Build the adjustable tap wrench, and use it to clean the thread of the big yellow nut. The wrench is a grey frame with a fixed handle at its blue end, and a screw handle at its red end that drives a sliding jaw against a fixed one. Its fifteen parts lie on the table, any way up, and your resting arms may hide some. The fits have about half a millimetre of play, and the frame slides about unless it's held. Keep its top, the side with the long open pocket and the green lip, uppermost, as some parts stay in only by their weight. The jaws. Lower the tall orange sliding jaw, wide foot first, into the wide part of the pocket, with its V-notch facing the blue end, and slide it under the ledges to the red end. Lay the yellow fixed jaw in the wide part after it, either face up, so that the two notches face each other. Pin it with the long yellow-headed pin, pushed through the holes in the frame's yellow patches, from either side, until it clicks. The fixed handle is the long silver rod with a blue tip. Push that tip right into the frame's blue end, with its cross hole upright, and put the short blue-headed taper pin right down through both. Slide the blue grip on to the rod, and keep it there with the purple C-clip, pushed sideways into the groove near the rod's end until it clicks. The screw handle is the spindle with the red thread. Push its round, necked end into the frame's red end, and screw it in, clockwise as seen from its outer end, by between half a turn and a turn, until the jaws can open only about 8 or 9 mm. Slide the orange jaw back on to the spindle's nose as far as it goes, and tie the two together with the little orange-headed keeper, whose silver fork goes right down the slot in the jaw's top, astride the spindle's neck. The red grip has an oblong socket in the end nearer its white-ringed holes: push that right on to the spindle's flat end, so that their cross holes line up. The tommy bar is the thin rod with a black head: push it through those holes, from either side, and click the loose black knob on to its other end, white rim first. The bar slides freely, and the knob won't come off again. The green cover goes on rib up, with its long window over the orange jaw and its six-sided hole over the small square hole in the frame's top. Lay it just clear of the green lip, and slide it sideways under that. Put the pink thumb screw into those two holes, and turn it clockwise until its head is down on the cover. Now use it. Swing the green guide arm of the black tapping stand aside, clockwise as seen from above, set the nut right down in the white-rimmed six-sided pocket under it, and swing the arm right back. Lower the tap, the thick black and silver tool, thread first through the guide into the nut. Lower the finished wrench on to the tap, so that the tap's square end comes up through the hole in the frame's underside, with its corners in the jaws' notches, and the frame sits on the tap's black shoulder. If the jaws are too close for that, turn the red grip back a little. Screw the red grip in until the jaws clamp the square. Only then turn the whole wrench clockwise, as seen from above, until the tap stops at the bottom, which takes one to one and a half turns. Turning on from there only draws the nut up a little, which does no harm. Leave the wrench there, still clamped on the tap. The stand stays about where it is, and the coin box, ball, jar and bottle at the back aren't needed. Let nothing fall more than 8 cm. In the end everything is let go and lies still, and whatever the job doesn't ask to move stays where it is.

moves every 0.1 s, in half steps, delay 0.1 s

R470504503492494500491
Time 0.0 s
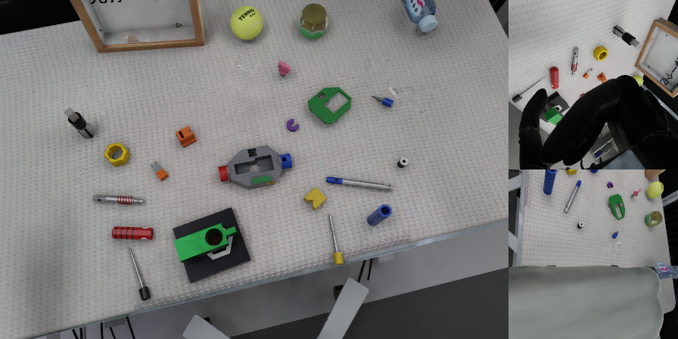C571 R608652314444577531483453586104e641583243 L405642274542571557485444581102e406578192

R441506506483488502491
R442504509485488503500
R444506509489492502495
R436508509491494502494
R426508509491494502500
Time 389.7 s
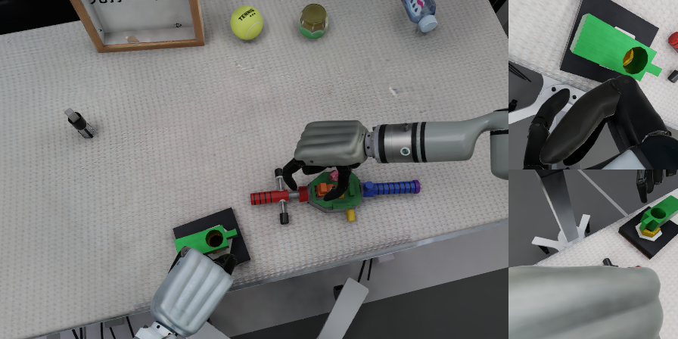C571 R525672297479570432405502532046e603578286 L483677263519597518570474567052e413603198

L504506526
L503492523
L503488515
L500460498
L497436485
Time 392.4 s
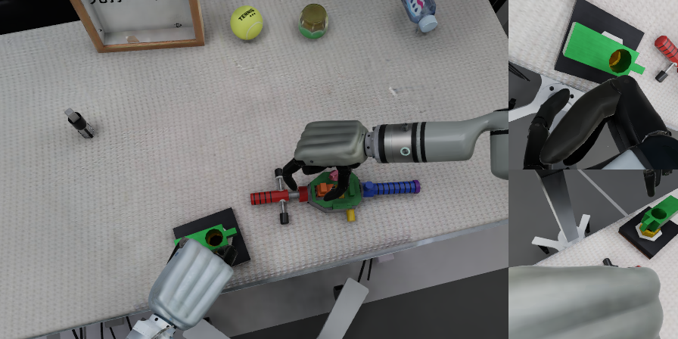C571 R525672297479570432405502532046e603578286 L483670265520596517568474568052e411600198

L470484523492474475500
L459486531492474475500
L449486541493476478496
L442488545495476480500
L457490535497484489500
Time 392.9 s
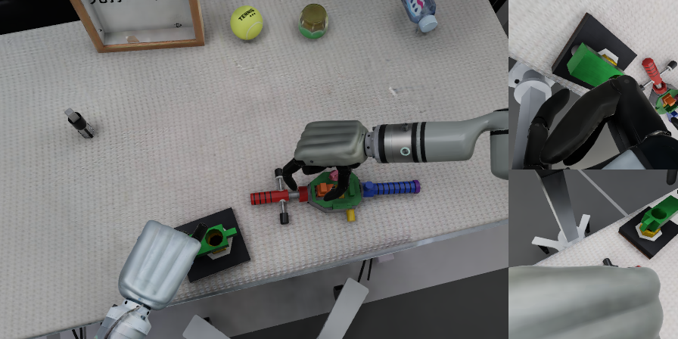C571 R525672297479570432405502532047e603578286 L474667271538591515545467583052e410598197

L459494533496488491500
L451494540496484484500
L446492542497484487500
L446492542497486489500
L443494546495484486500
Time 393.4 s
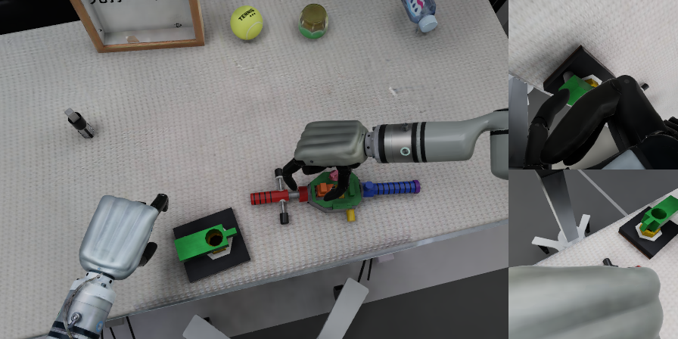C571 R525672297479570432405502532047e603578286 L462665281547586517528467590052e409593200

L443496546495484486500
L443496546495486488494
L443496548495486488494
L443496548497486487500
L445496546497486487500
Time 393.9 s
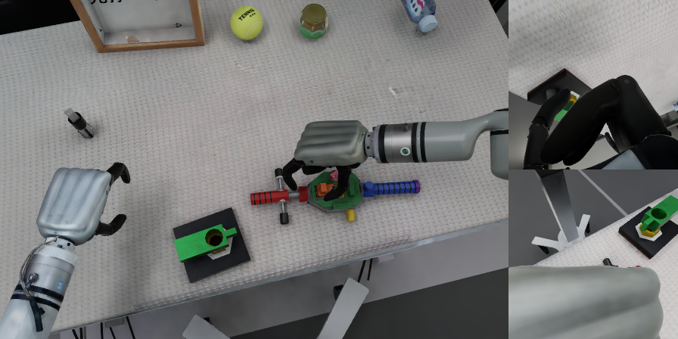C571 R525672297479570432405502532047e603578286 L448665292556580520511469595050e407589205

L443498548495484488500
L445498548495486488500
L447498547495486486495
L447500549495484486495
L447500549495484486500
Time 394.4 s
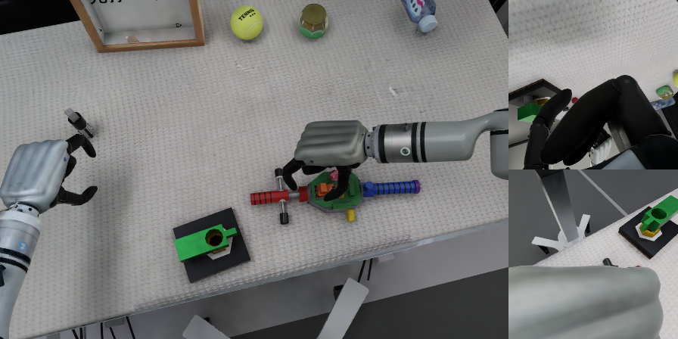C571 R525672297479570432405502532047e603578286 L434665303564573524494474596046e408587210

L449502549496484484500
L451506550494484484500
L459506543495486486500
L462506544496484484500
L465510541494482482500
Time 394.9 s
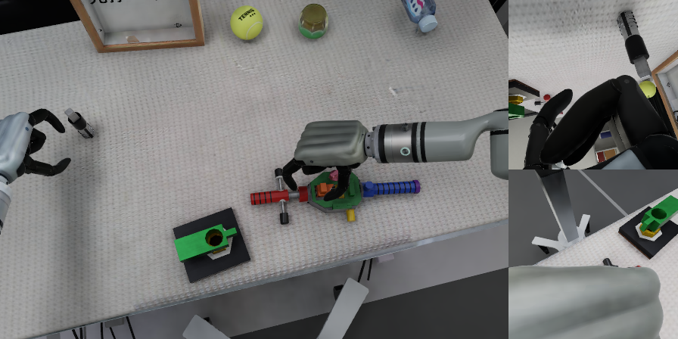C571 R525672297479570432405502532047e603578286 L420666315569565531476481595045e409587217

L473508537493486486500
L482508531495486486500
L487508528495486486500
L490510522495488486500
L493506519497490489500
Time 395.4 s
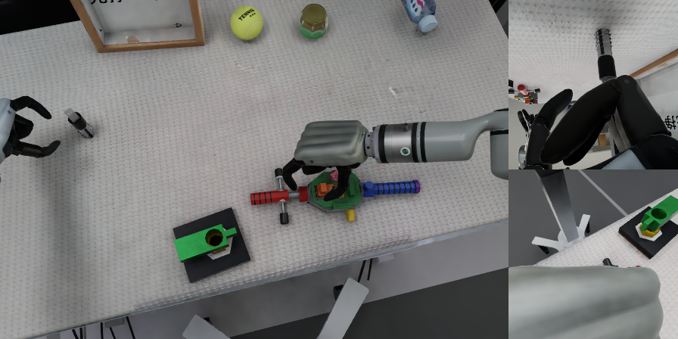C571 R525672297479570432405502532047e603578286 L414669323573558537461491591045e411589223

L497504512499494494500
L502506511499494494500
L503508511497492489500
L505508514497490487500
L503508513497488489500
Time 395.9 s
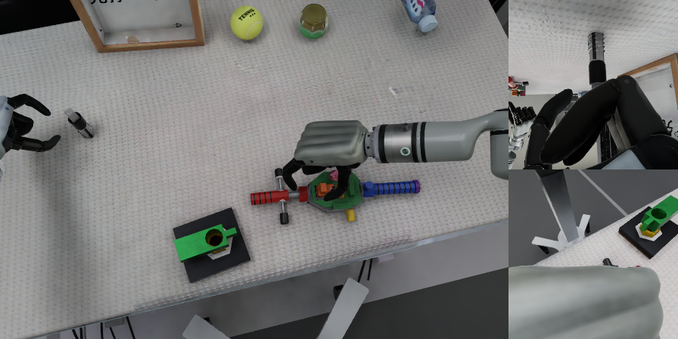C571 R525672297479570432405502532047e603578286 L413671325574553541453496588045e413591225

L506508510496490491500
L507504506499496494500
L506502501
hold
hold
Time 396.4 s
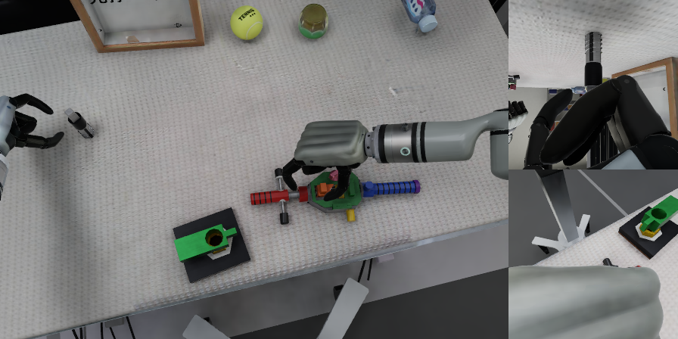C571 R525672297479570432405502532047e603578286 L413672327575550544449500586045e414592227

hold
L512508509
L523516514
L529518515
L524516512
L520514511
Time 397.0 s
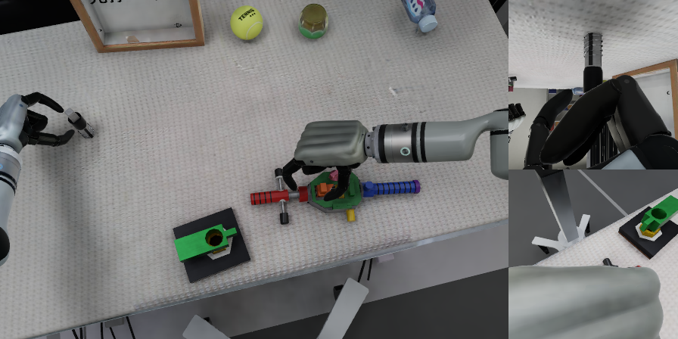C571 R525672297479570432405502532047e603578286 L417675329575550544449500586045e416594229

L522512512
L515510508500500500482
L507506506500500500482
L501504502500500502471
L504502501500500500477
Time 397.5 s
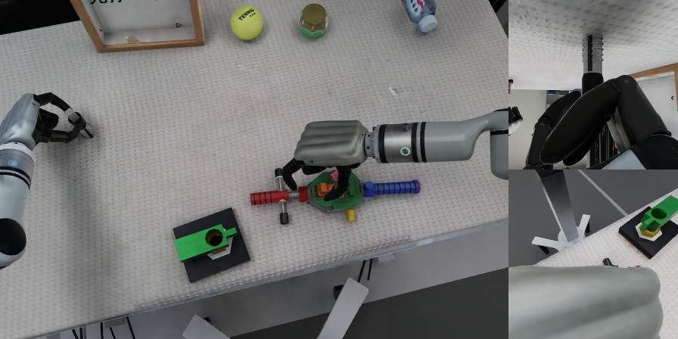C571 R525672297479570432405502532047e603578286 L420677331574550544449500586024e418596232

L504500501500500500481
L502500499500500500481
L502500499500502500481
L500490500
L498480500
